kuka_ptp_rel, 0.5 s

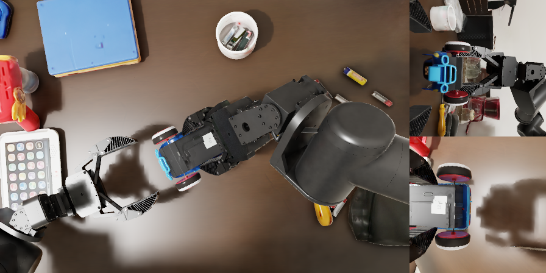R joints -35 -37 65 -114 -177 -33 -60, 294 41 128, -19 59 -78, -92 -38 -6, 59. L joints -13 49 -77 -61 49 -66 -38, 269 134 111, 31 -95 -3, -95 -31 0, 100. Camera 296 -28 857, 2 8 -100, -9 -99 -8

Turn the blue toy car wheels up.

R: PTP_REL {A1 12.50, A2 2.26, A3 -13.61, A4 2.76, A5 -0.36, A6 5.31, A7 -2.88}
R: GRIP(18.5)
L: PTP_REL {A1 -1.40, A2 -1.32, A3 -0.37, A4 1.01, A5 1.01, A6 0.82, A7 -3.07}
L: GRIP(100.0)
